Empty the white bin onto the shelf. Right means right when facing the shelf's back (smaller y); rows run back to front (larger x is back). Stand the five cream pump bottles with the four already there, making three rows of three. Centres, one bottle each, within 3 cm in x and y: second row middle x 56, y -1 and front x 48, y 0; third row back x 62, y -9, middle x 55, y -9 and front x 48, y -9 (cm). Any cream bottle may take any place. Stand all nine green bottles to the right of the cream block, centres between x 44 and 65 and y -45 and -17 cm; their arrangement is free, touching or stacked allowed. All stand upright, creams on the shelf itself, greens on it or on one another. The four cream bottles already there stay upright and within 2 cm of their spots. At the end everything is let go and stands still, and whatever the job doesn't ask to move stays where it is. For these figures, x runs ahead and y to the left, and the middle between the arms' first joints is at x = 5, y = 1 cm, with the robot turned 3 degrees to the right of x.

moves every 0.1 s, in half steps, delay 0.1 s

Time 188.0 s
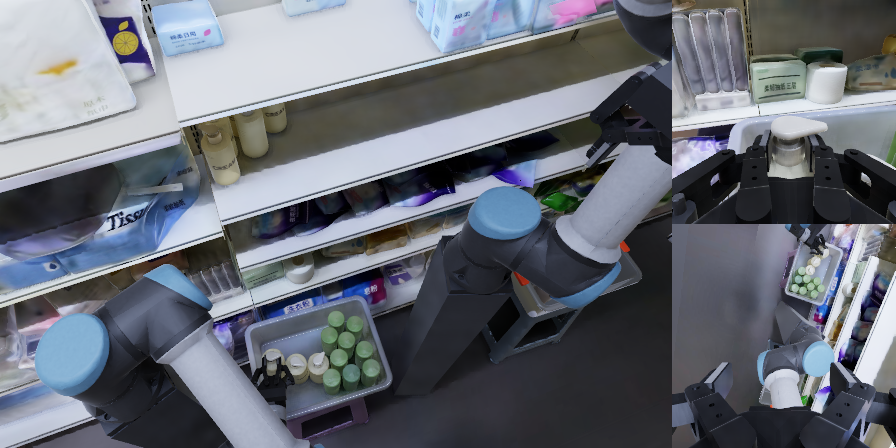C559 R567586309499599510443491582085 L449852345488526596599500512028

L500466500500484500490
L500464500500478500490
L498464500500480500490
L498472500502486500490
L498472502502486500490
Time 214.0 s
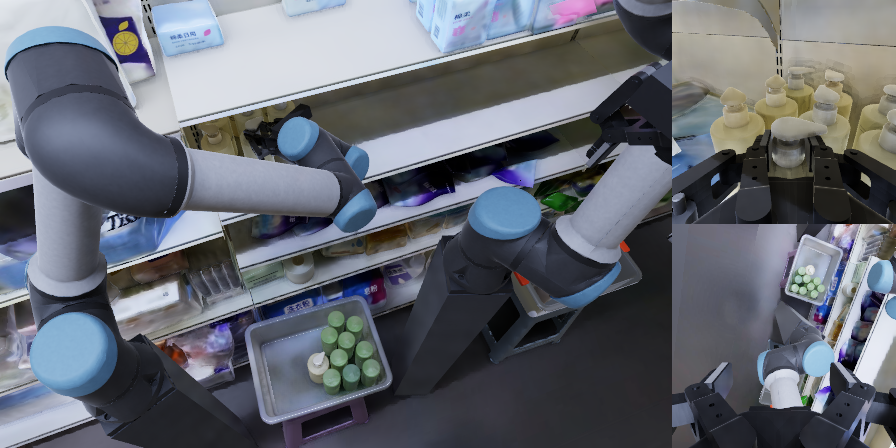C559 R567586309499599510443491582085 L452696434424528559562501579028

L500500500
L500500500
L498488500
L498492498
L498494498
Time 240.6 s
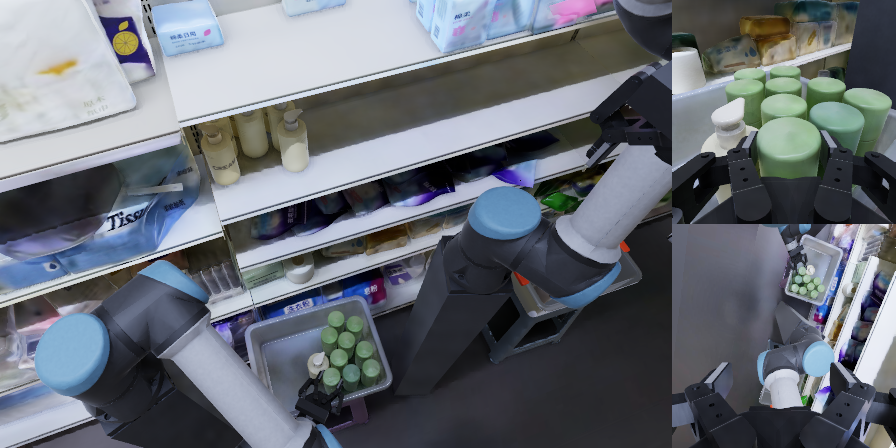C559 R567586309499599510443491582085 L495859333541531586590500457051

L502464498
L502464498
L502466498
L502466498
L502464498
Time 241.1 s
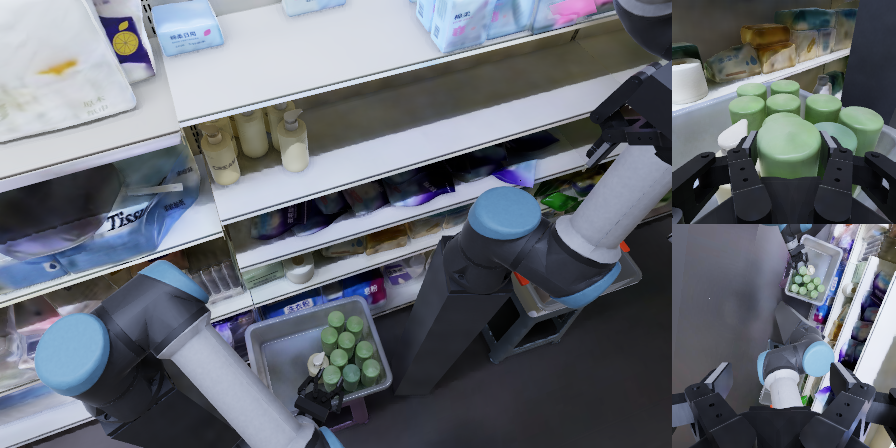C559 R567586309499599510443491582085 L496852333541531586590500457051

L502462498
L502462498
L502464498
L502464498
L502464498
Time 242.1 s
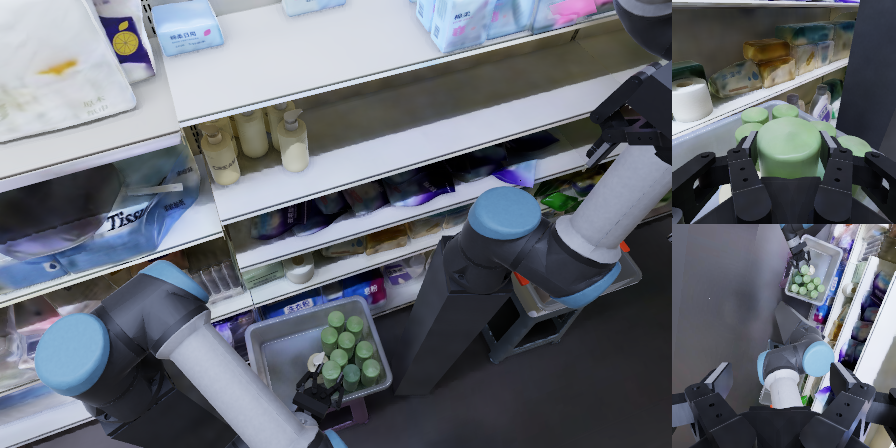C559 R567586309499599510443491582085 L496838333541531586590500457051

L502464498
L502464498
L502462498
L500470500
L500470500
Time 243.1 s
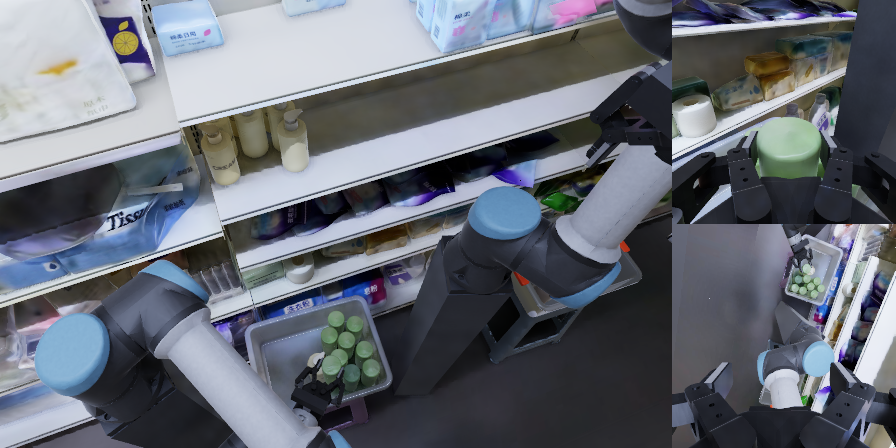C559 R567586309499599510443491582085 L496824333541531586590500457051

L500462500
L500472500
L502482498
L502494498
L500496498
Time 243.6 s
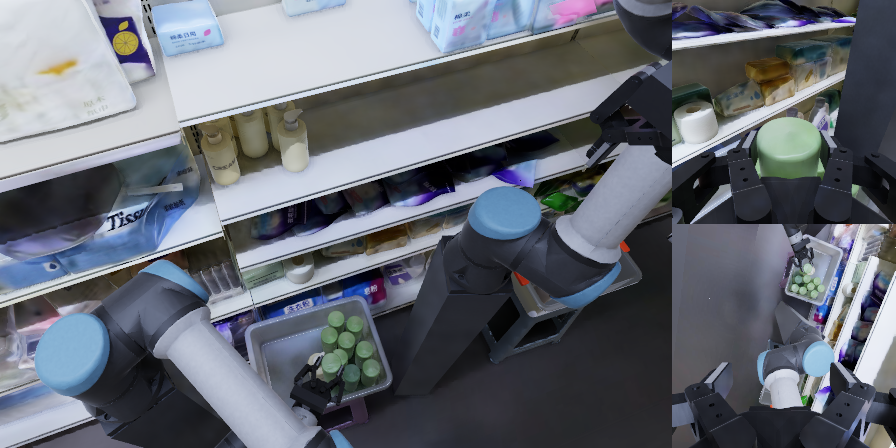C559 R567586309499599510443491582085 L496820333541531586590500457051

L500496500
L500496500
hold
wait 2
L506494499500498502490
L524484499498496502490
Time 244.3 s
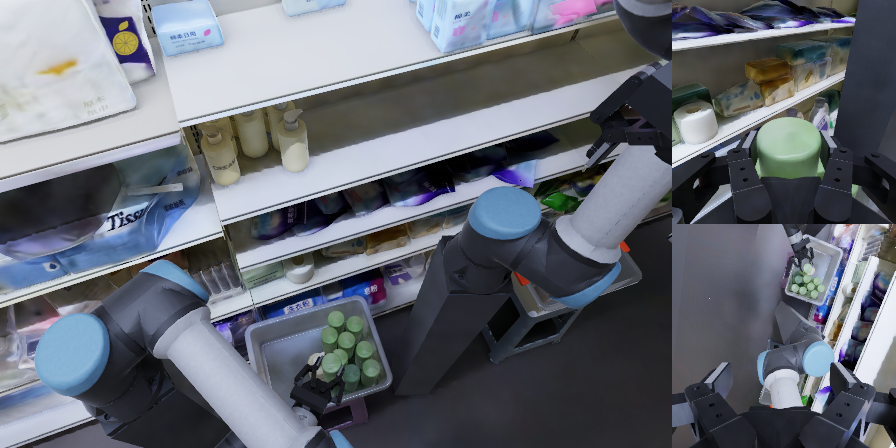C559 R567586309499599510443491582085 L496819332541531586590500457051

L551464498496492501490
L578442506494488501490
L603412517494484503490
L622384542494480503490
L632350569494478501490
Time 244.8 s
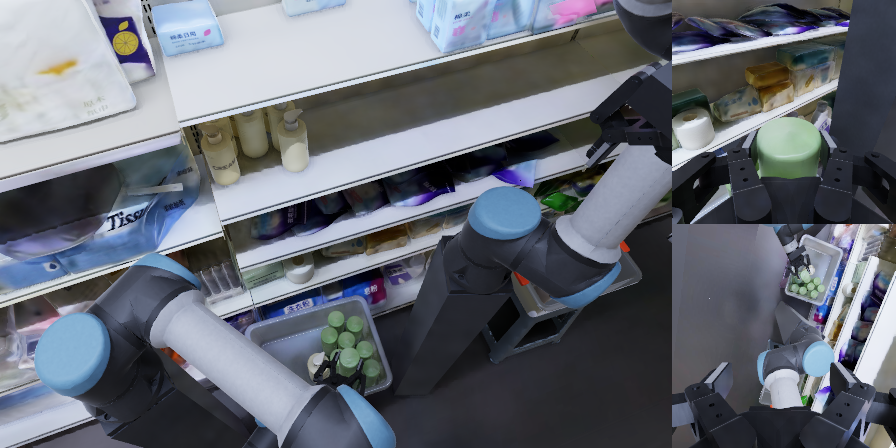C559 R567586309499599510443491582085 L514804335531535588594501467051

L632320605496478499490
L617290642498476500490
L593266675500476498490
L551344619500484498490
L530334631502484498490
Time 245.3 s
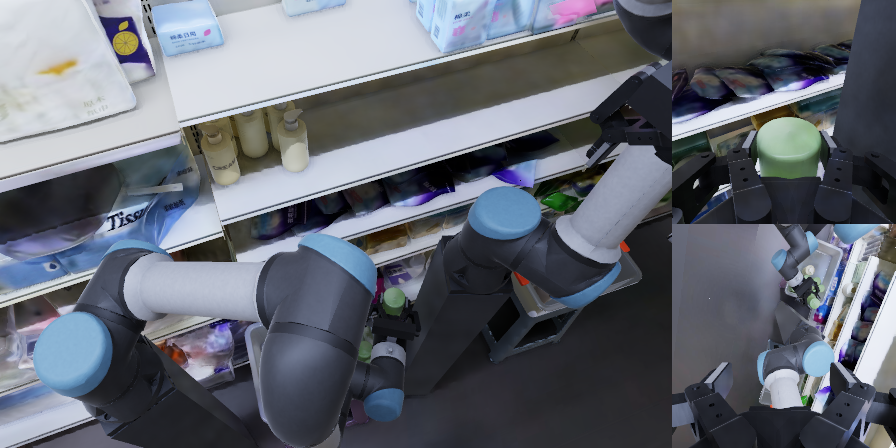C559 R567586309499599510443491582085 L537759366515537592599500484051

L508308656504482499490
L504330640502484498490
L481338633504484499490
L460326640504482499490
L464346624504486499490
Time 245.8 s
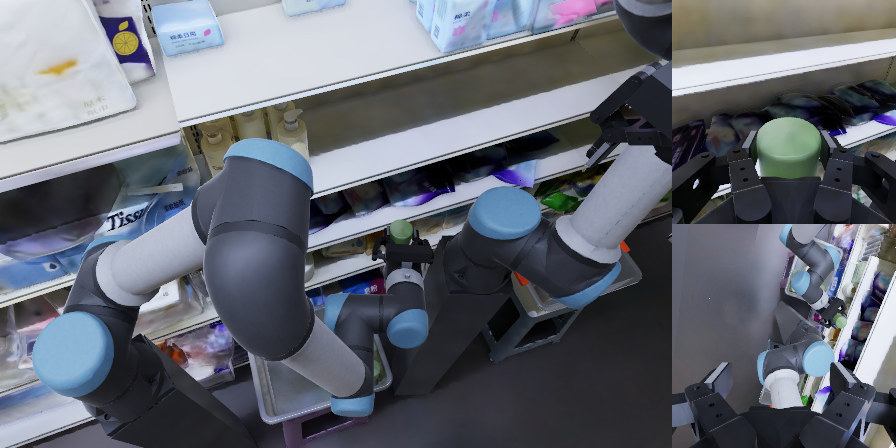C559 R567586309499599510443491582085 L535721397503534594600500497051

L454366605504488501490
L447374596504488501490
L434354608506484499490
L455410565504490499490
L482460528
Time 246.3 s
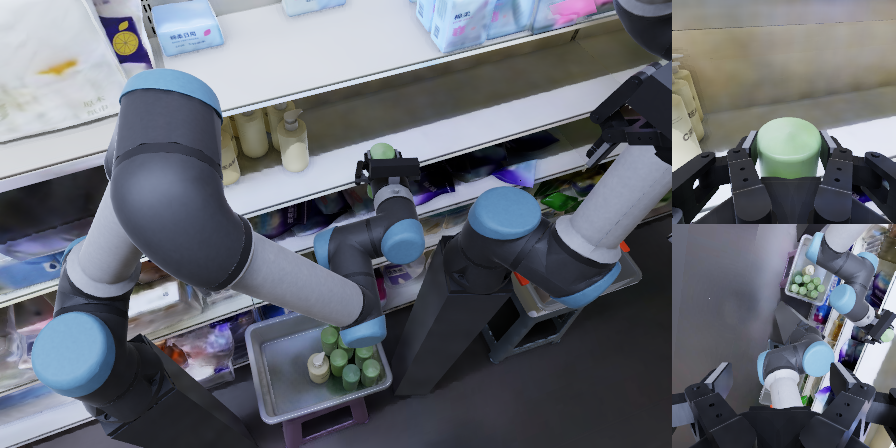C559 R567586309499599510443491582085 L523693418494531595600500507051

L497488508
L502496502
L502496502
L502496502
L502496502
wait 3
L505500509
L516500532498498500490
L532504569496496499490
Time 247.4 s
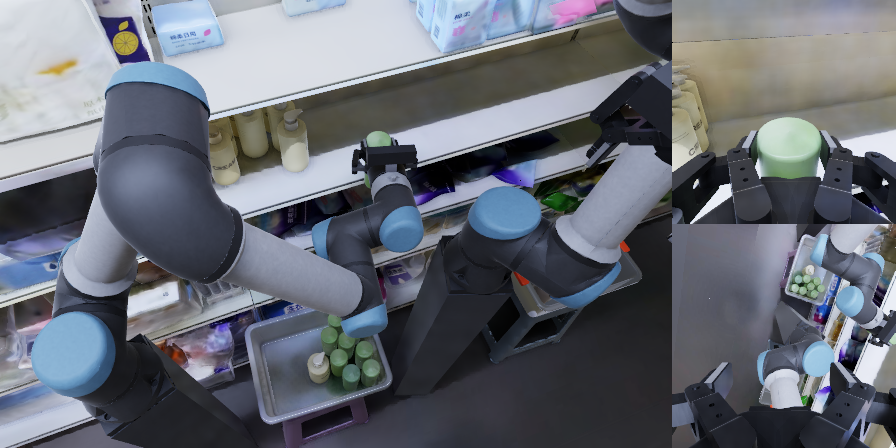C559 R567586309499599510443491582085 L523692421493531595600500507051

L543510606496492499490
L545516639496490501490
L536518664496490501490
L523520680496490501490
L506520690496492499490
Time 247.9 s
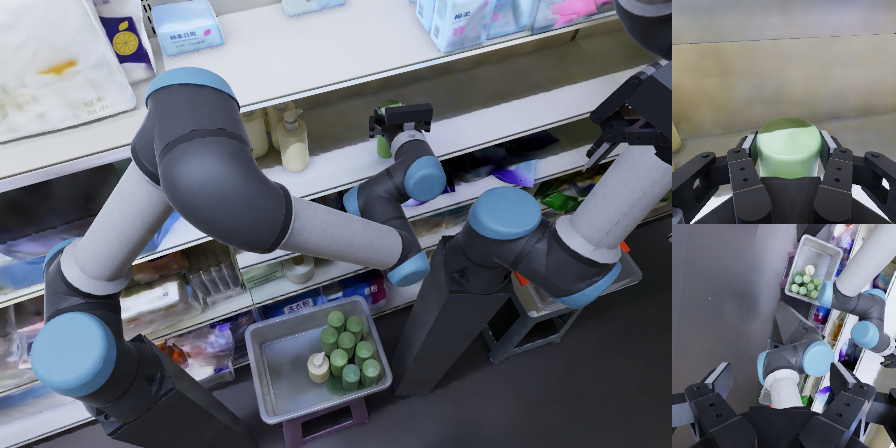C559 R567586309499599510443491582085 L532693453486534593599500515051

L488522688498492500490
L474520674500494500490
L465522649502494502490
L467518615
L477516572
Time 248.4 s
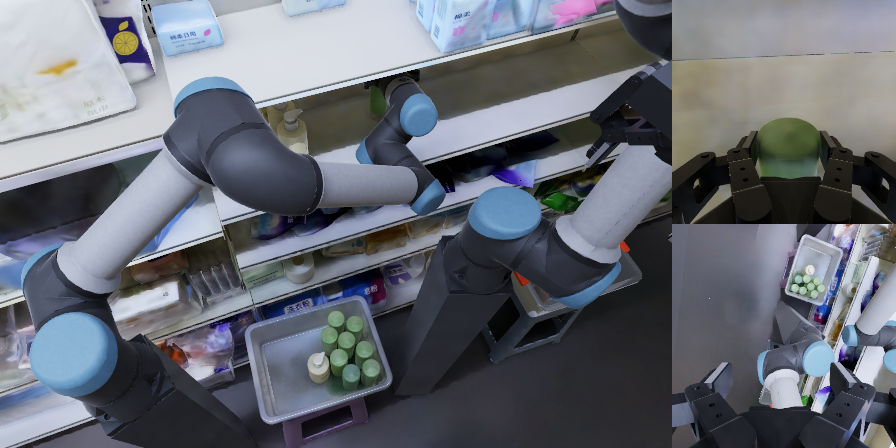C559 R567586309499599510443491582085 L526695490481533593598499520051

L490512531
L497512506
L500512500
L502512498
L502510498
L502510498
L502508500
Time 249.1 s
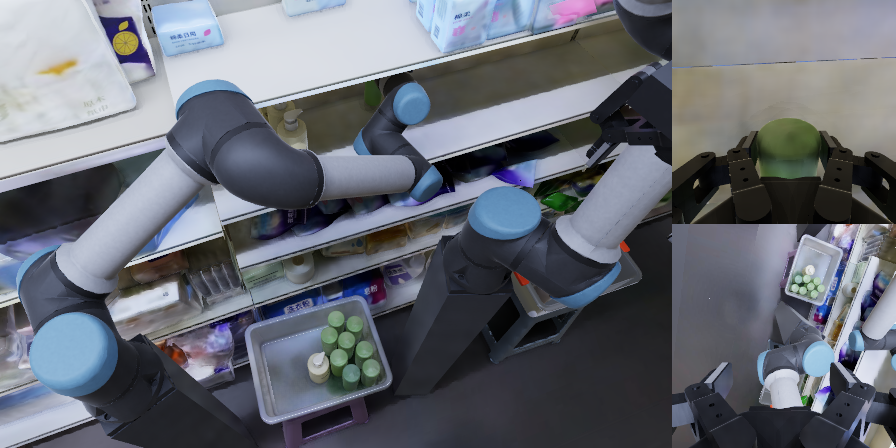C559 R567586309499599510443491582085 L525696494481533592598499520051

L500506500
hold
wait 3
L500508500
L500514500
L500516500
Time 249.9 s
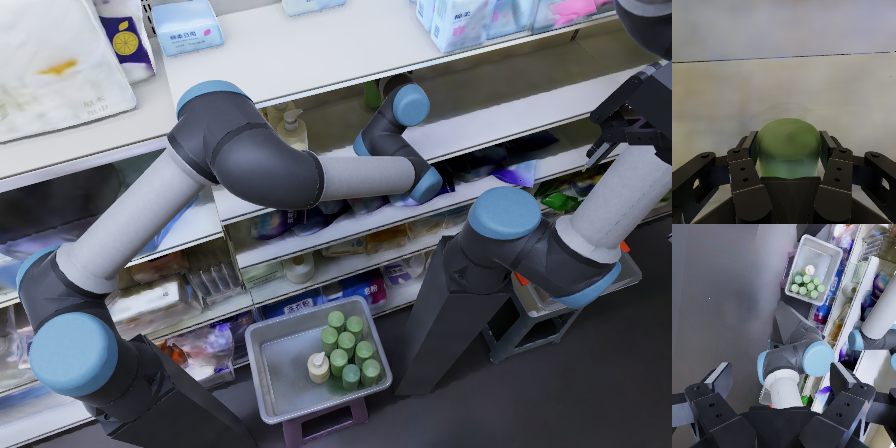C559 R567586309499599510443491582085 L525698494481533592598500520051

L500512500
L500510500
L500508500
L502506500
L502504500500498500515
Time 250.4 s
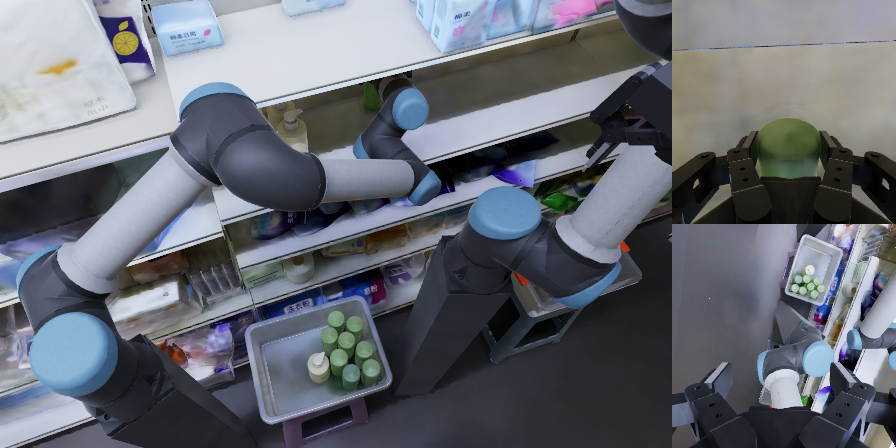C559 R567586309499599510443491582085 L525699494481533592598500520051

L500504500500498500515
L500504500500498500515
L500504500500500500509
L503494492
L504484484
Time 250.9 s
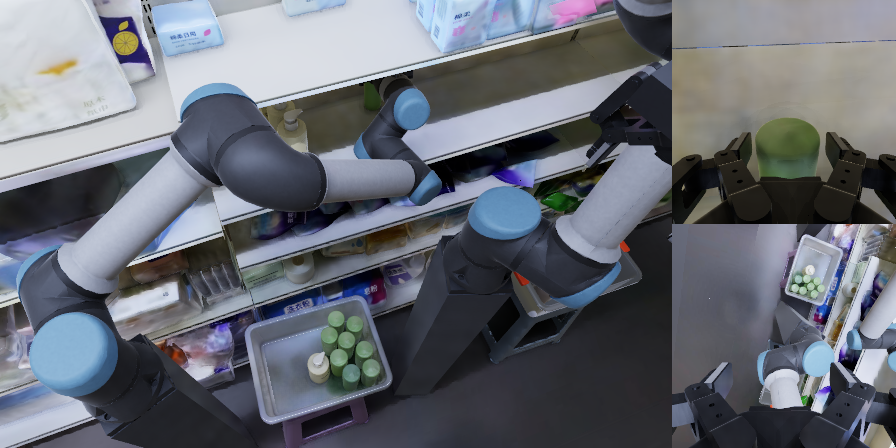C559 R567586309499599510443491582085 L525700494481533592598500520066

L505476478
L503472478
L502480486
L501486494
L500492500
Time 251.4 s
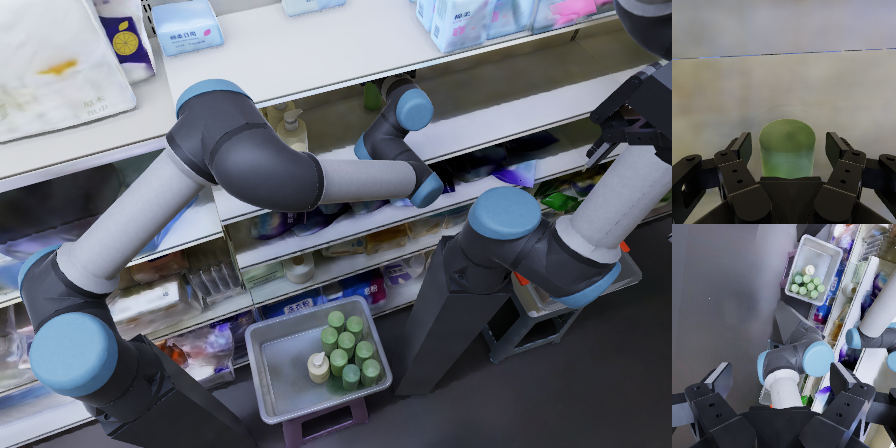C559 R567586309499599510443491582085 L526696491481534592598500520066

L500494500
L500492500
L500492500
L500494500
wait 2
L505502489
L519514460500502500500
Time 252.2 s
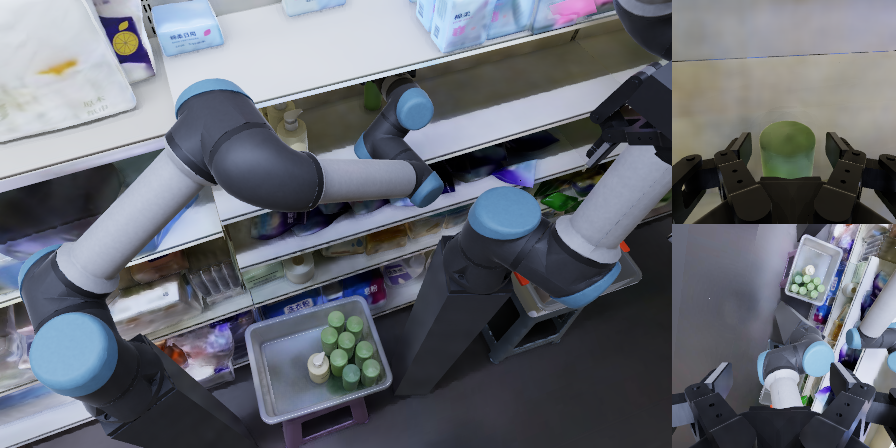C559 R567586309499599510443491582085 L526696490481533592598500521066

L537534418498506500500
L550550373496510499500
L555560338496512498500
L548566311498512500500
L534568295498514500500
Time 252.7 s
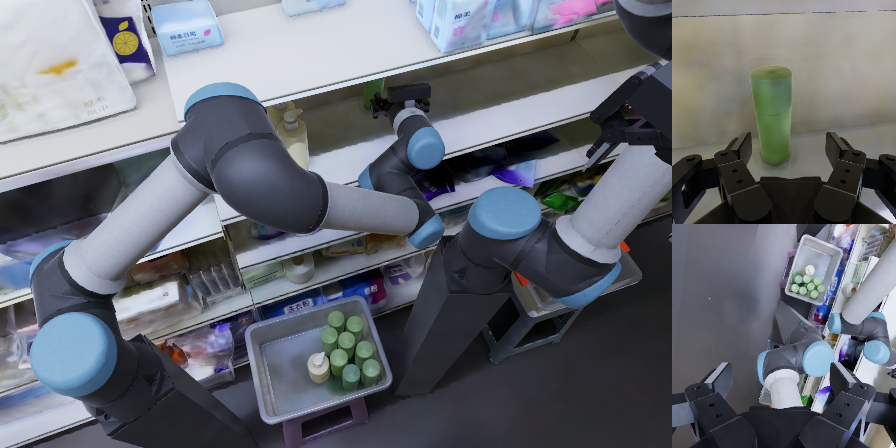C559 R567586309499599510443491582085 L536707461487536593599500514066

L513564288500514500500
L492558291500516500500
L475546303502516500500
L460536324502516500500
L453528349504514499500
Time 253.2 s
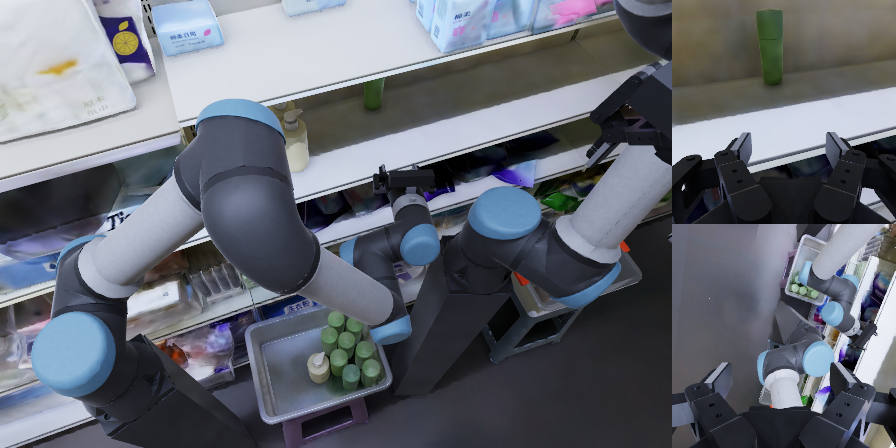C559 R567586309499599510443491582085 L535720415499535594600501501066

L451520381504512499500
L459512414502510498500
L472506448500506500500
L489502478
L497500494
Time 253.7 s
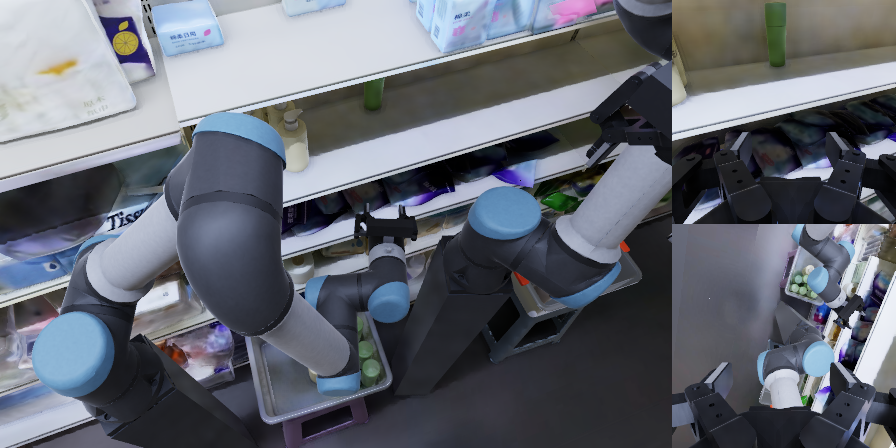C559 R567586309499599510443491582085 L527722397505534594600500495066

L498500500
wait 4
L503512494
L513536473500504500500
L529574443498508500500
L542614409496510501500
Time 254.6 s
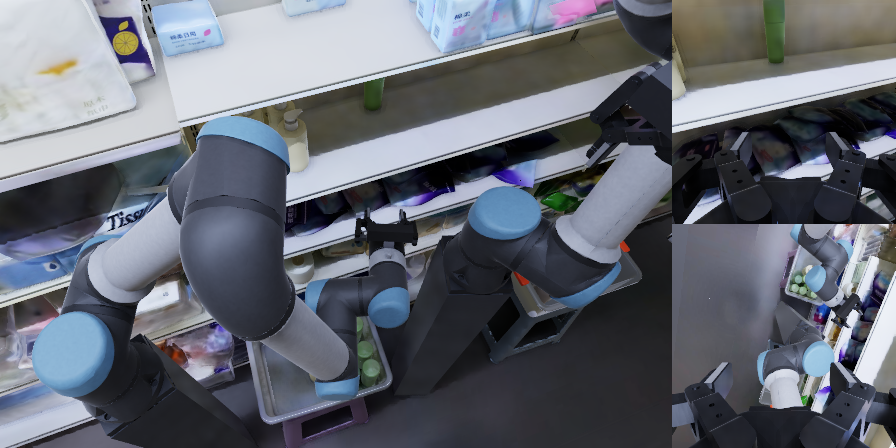C559 R567586309499599510443491582085 L529728392507534594600500492066

L545650381492512501500
L538678358492514501500
L522702342492516501500
L499718333496516503500
L471728333496516503500
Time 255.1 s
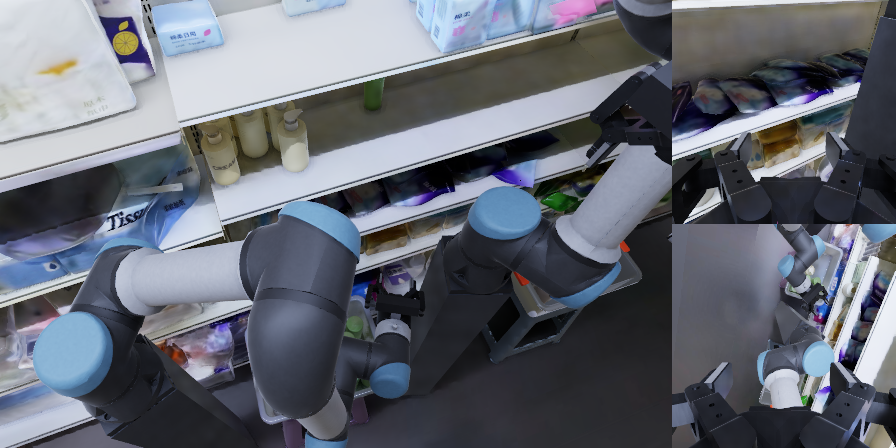C559 R567586309499599510443491582085 L536767360517539590598500482066

L440732341498516504500
L411728358500516502500
L386716383504514502500
L370698413506514501500
L362676446508514499500
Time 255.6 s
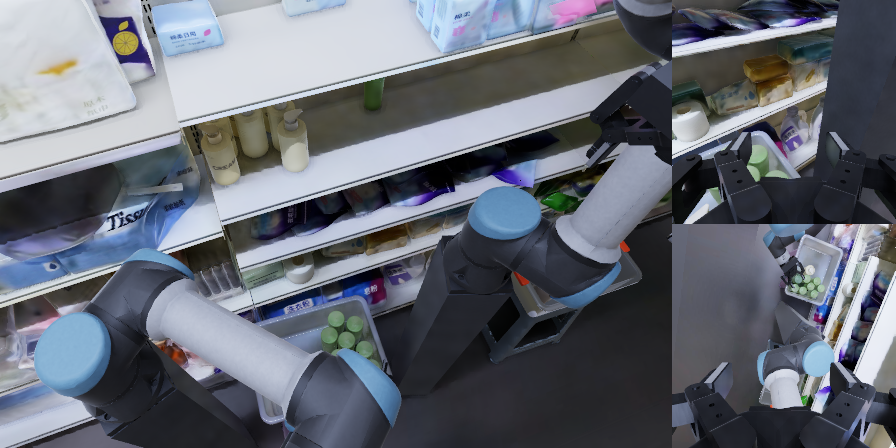C559 R567586309499599510443491582085 L516817329527539588595502470066

L362652478510514497500
L369626503513512496500
L382600523513512494500
L399578535511510493500
L420558540509508493500
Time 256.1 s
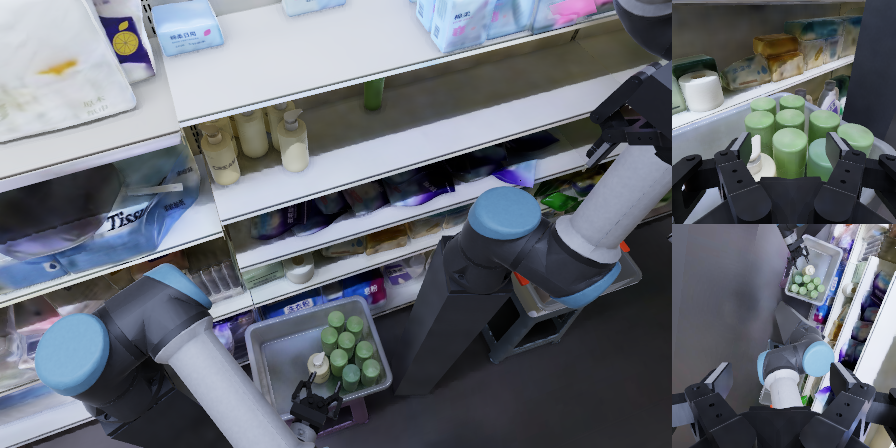C559 R567586309499599510443491582085 L488845329538530588592501460066

L443540535507506495500
L467522524504504497500
L484510512
L493504505
L498502504
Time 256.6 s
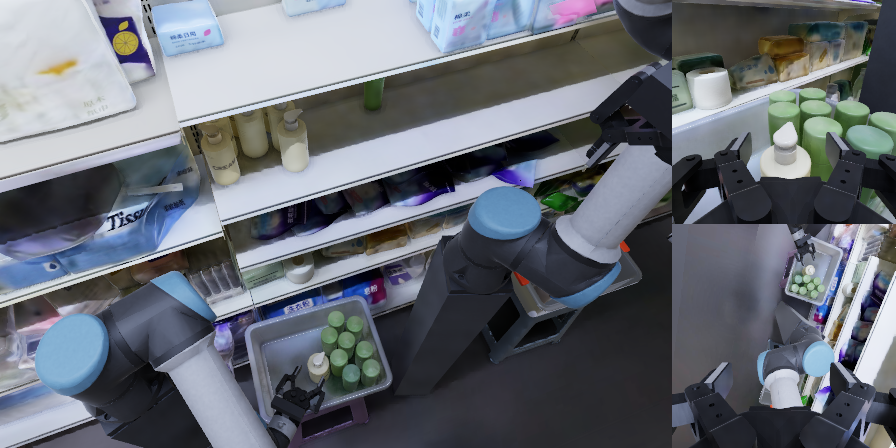C559 R567586309499599510443491582085 L480850334541526587591499458066

L498502504
L498502504
L498502502
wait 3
L501510504500500500480
L503520508500500500480
L504528513500500500482
L504526513
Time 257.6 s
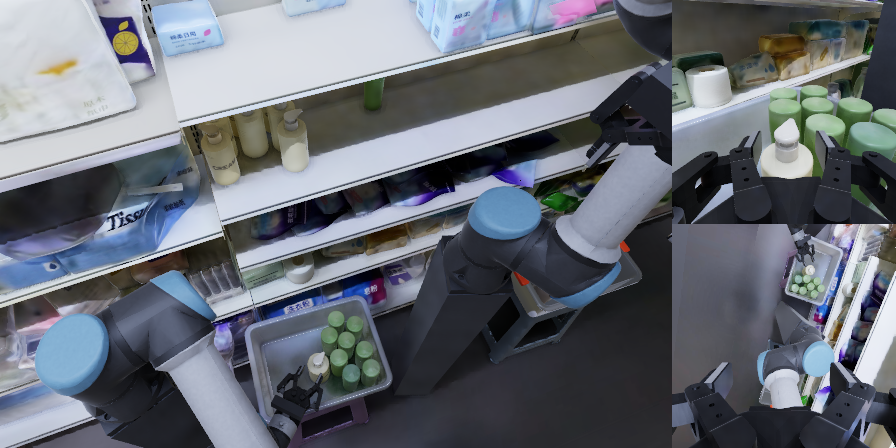C559 R567586309499599510443491582085 L481853335541526587591500458046

L505526511
L505526511
L506524513
L508522515
L508518517
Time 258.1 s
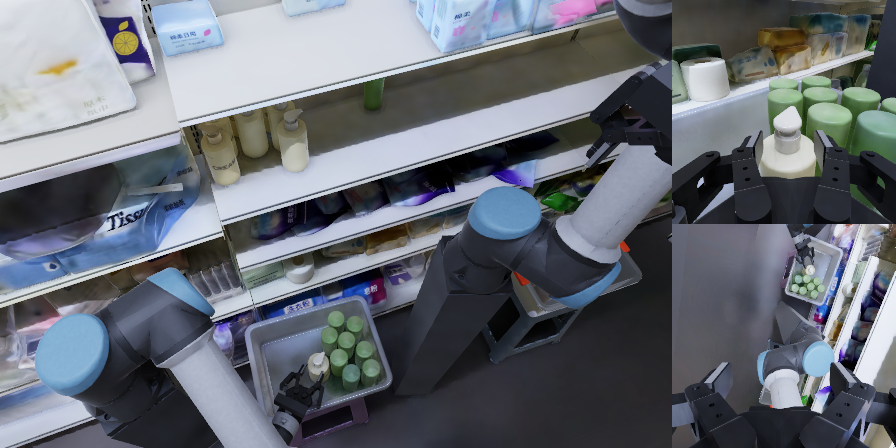C559 R567586309499599510443491582085 L482858338541526587591500458046

L508514517
L508510519
L510508519
L510506519
L508504517
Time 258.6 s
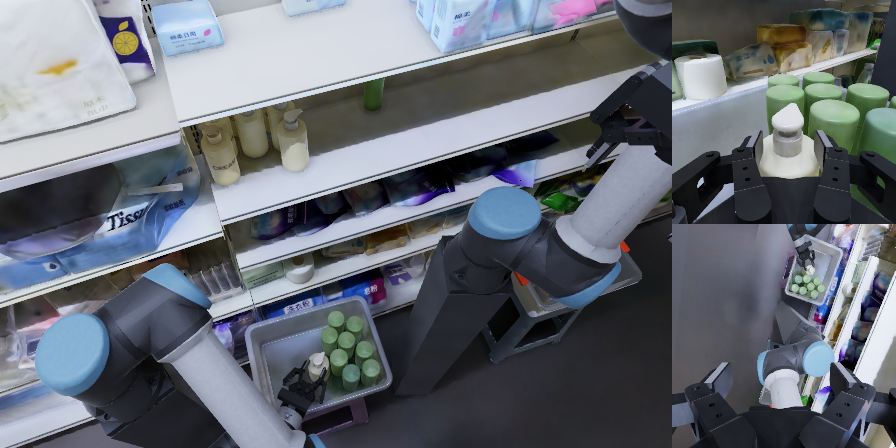C559 R567586309499599510443491582085 L484861342541526587591500458046

L506502513
L505502511
L503502506500500500460
L501500504500500500460
L502500502500500500460
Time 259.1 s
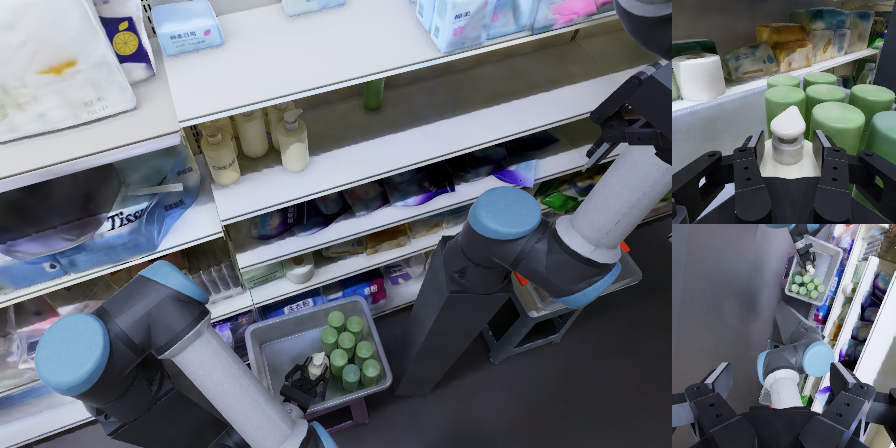C559 R567586309499599510443491582085 L485861344541526587591500458029

L502500502500500500471
L500500500500500500472
L500498500500500500472
hold
hold
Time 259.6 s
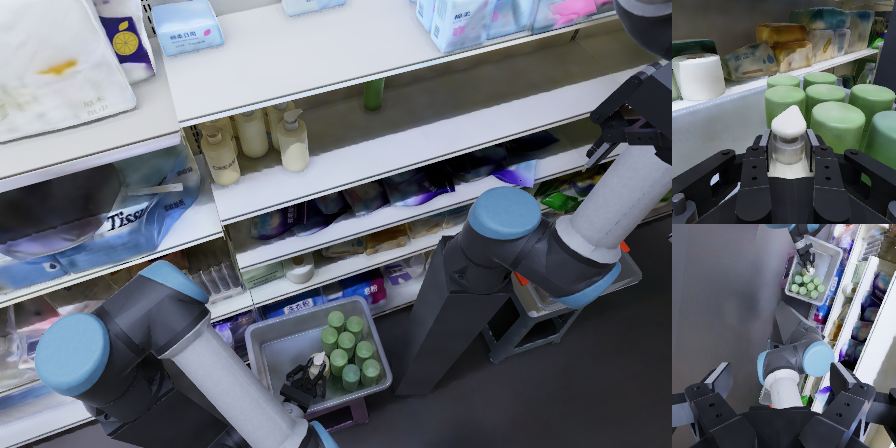C559 R567586309499599510443491582085 L485861344541526587591500458028

hold
hold
L500492500
L500484500
L500474498
L502468498
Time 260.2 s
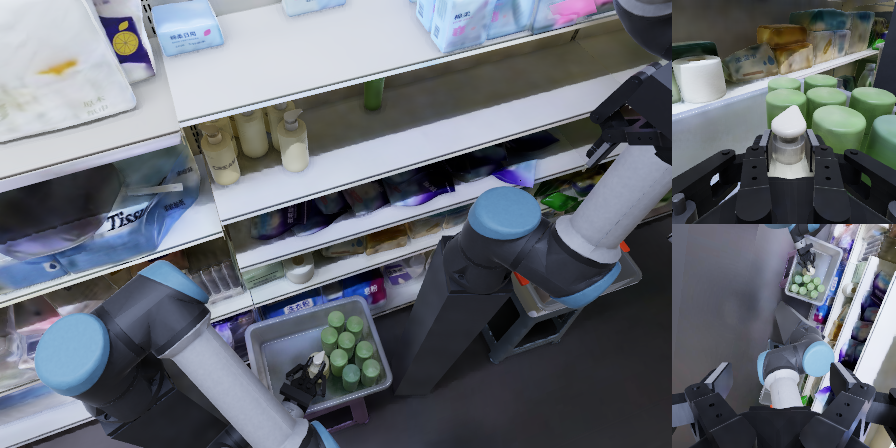C559 R567586309499599510443491582085 L484859344541526588591500458028

L502466498
L502466498
L502466496
L502466496
L502468496500494500490
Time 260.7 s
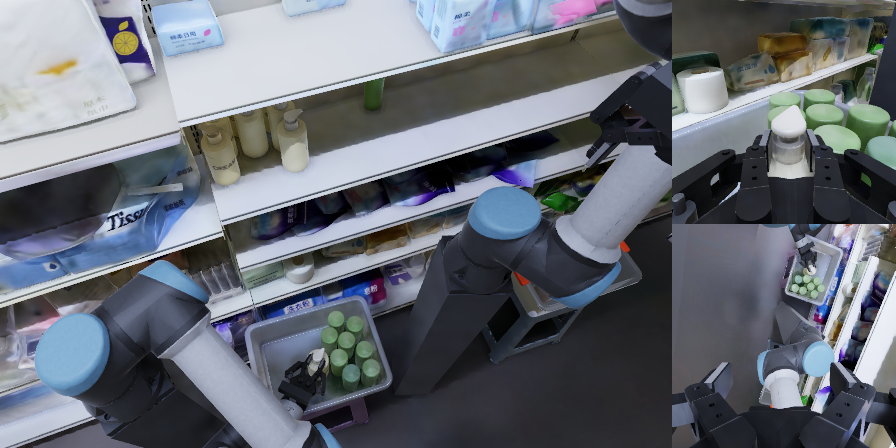C559 R567586309499599510443491582085 L484852344541526588591500458028

L502468498500486500490
L502466498500480500490
L502466498500478498490
L502476498500484498490
L502476498500484500490
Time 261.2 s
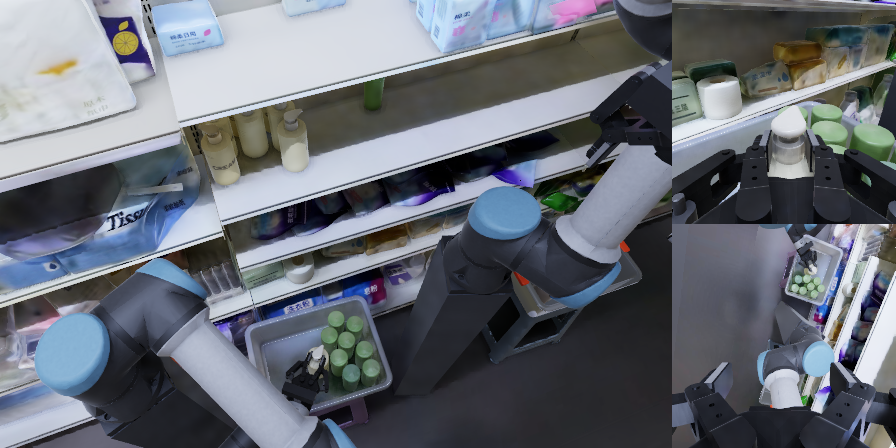C559 R567586309499599510443491582085 L485845344529526592596500470028

L500472500500484500490
L500464500500480500490
L500464500500480500490
L500476500500486500490
L500476500500484500490
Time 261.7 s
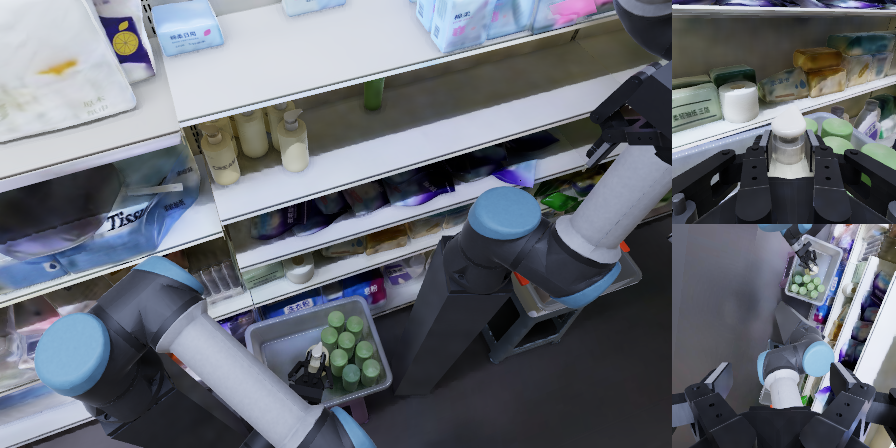C559 R567586309499599510443491582085 L485838344516526595599500483028

L500474500500482500490
L502464498500478500490
L502466498500480498490
L502474498500486498490
L500476500498486500490
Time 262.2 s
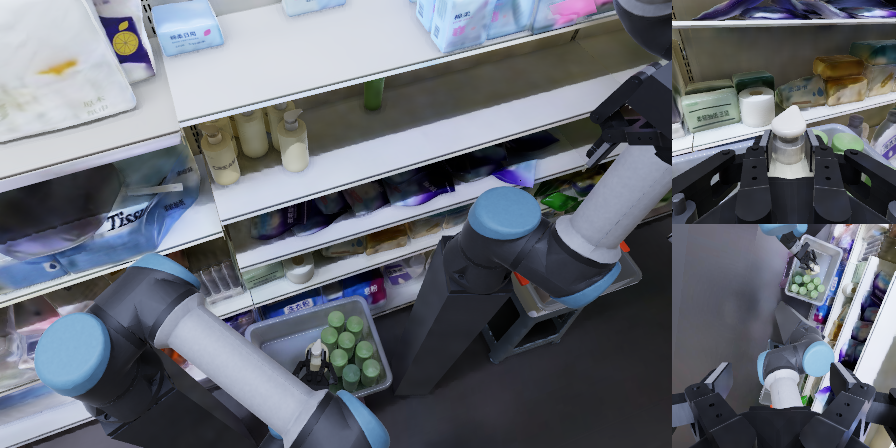C559 R567586309499599510443491582085 L484832344503525597600500497028

L500472500498484500490
L500466500500478500490
L502464498500478500490
L502476498500484500490
L502476498500486500490
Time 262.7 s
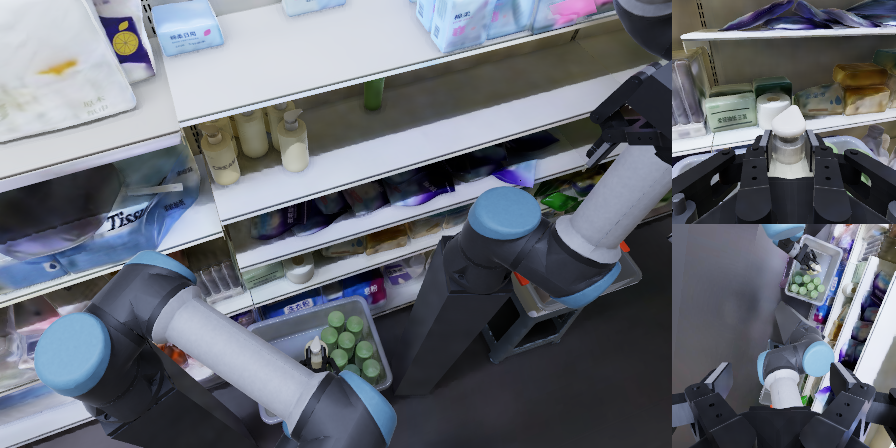C559 R567586309499599510443491582085 L484826344489526596599500512028

L502474498500484500490
L502466498500478500490
L504466499500478498490
L504476499500484498490
L504486499500494498490
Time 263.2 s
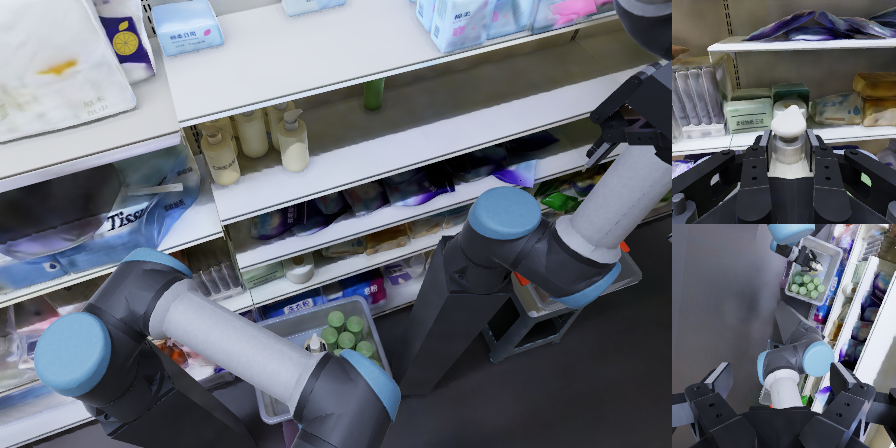C559 R567586309499599510443491582085 L484820344475526594597500525028

L502496498
L502498498
L504498499
L504498499
L502500498
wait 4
L504492501
L518470502500498500490
L537436507498496500490
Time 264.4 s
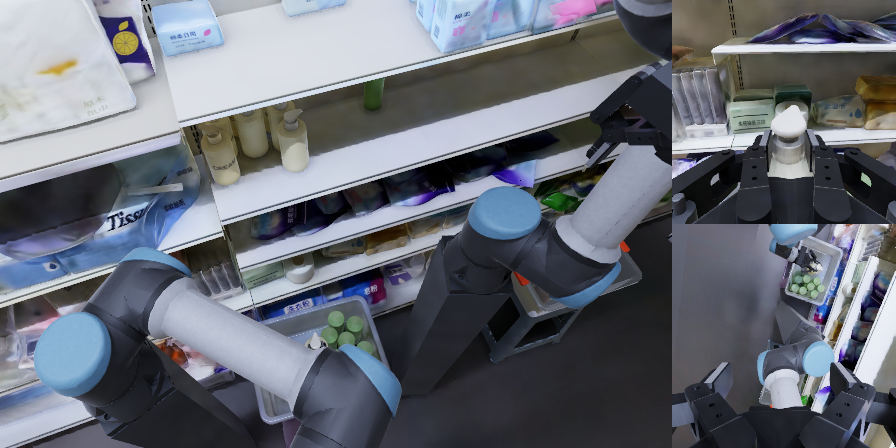C559 R567586309499599510443491582085 L485818344475526593597500526028

L553400515498494502490
L561366526498492502490
L563338540500492500490
L559310556500490500490
L547290573500490500490
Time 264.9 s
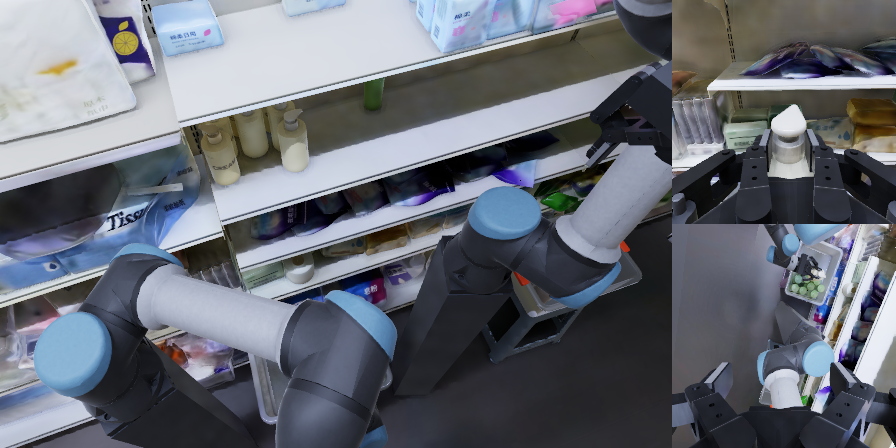C559 R567586309499599510443491582085 L499787351470527592595500532028

L529276586498488500490
L505268599500488500490
L481266604500488500490
L454274607500490500490
L435288603500490500490
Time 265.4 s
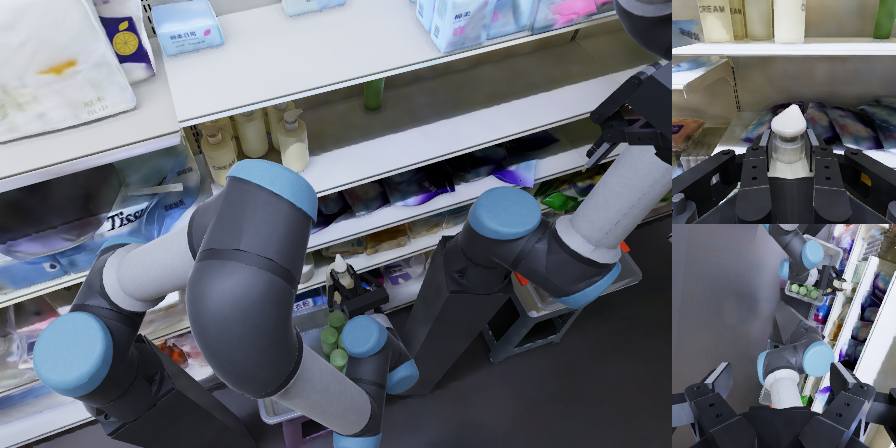C559 R567586309499599510443491582085 L499735372461527588592500540028

L419306597500490500490
L411328583502490502490
L408354571502492500490
L416384556502492500490
L432416540
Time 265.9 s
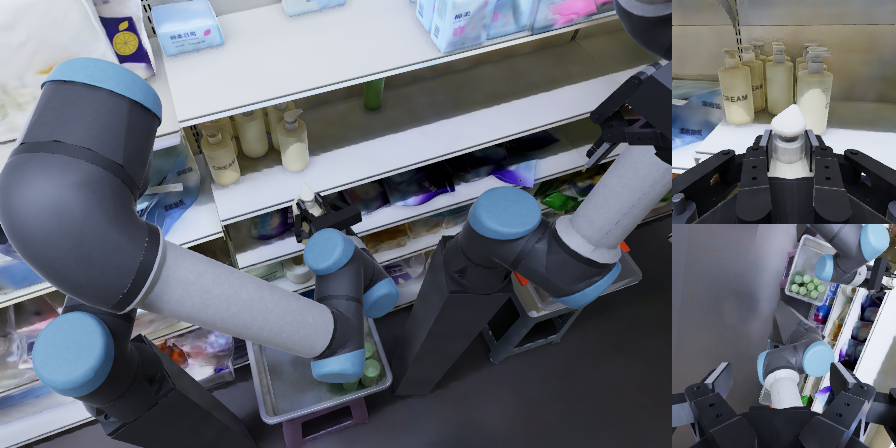C559 R567586309499599510443491582085 L480697391455526585588499547028

L457450523
L481480510
L494496503
hold
hold
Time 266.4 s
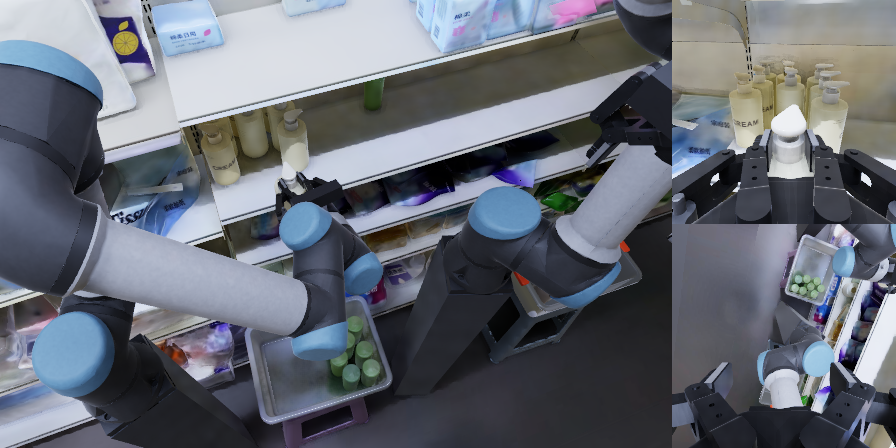C559 R567586309499599510443491582085 L475691393454526585588500548028

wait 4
L496502512498498500490
L488510543496496499490
L473518583494492499490
L455520617494490499490
L432516637496486499490
L416508640498486500490
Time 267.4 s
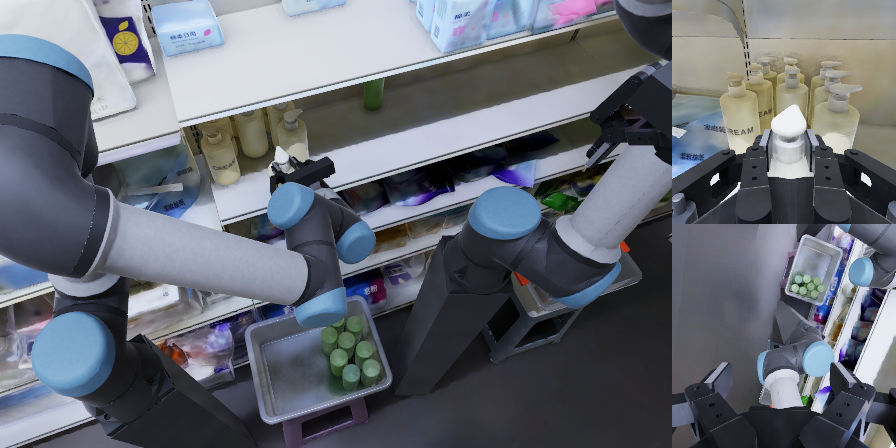C559 R567586309499599510443491582085 L467694412449530581585501553028

L407502629502486502490
L414498604502488502490
L439498567502492502490
L472500529
L495502507
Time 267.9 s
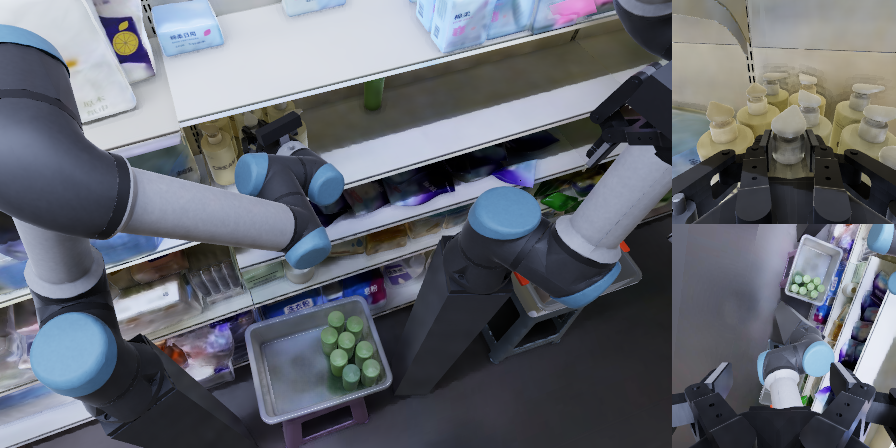C559 R567586309499599510443491582085 L451693433442529577580500560028

hold
hold
hold
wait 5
L500508500
L500518500
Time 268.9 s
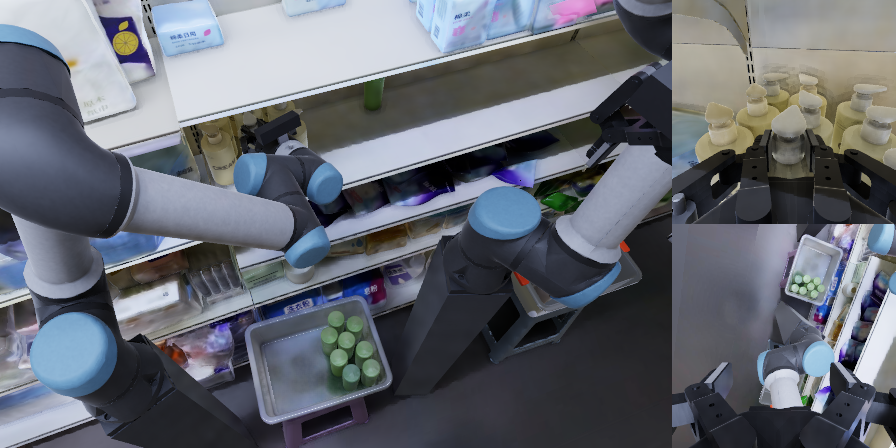C559 R567586309499599510443491582085 L451694433442528577580501560028

L500520500
L500516500
L498510498
L498510498
L496508498
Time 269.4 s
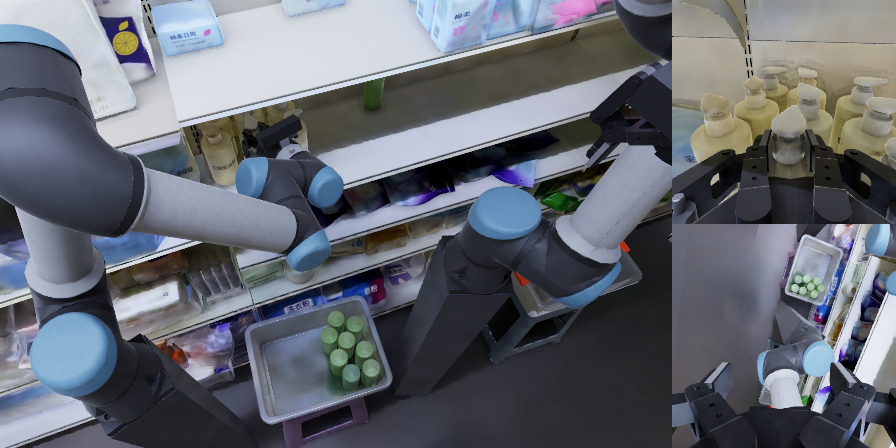C559 R567586309499599510443491582085 L451697434442528577580500560028

L498508500
L496506498500500500540
L496506498500500502540
L496506498498500502540
L498506498498500502532
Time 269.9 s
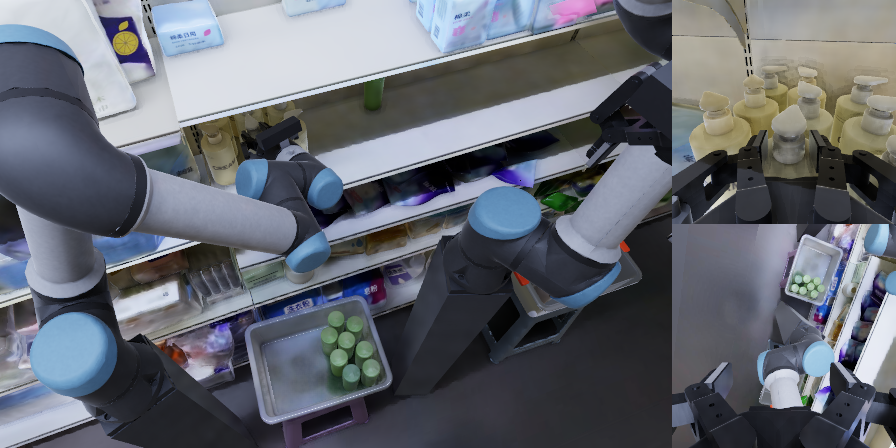C559 R567586309499599510443491582085 L451697434443528577580501560050

L498502498498500500520
L496500498500498500508
L503496492
L510494487
L514496482
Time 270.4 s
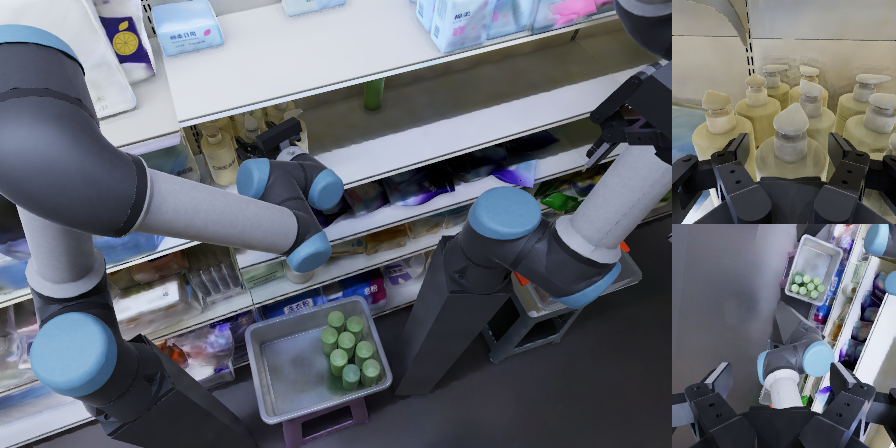C559 R567586309499599510443491582085 L452697432442528576580501560070

L514496482
L514496484
L514496486
L514496486
L514496486
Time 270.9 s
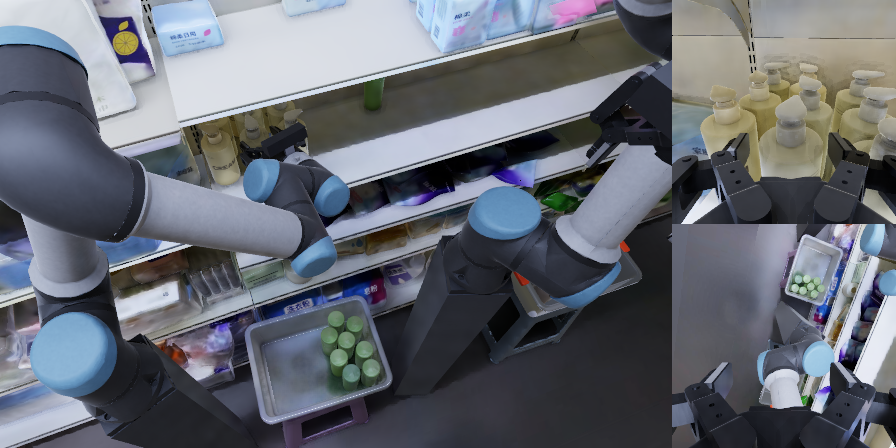C559 R567586309499599510443491582085 L454698429442528576580501560070

L512496487
L509496493
L509486491
L511478489
L514472484
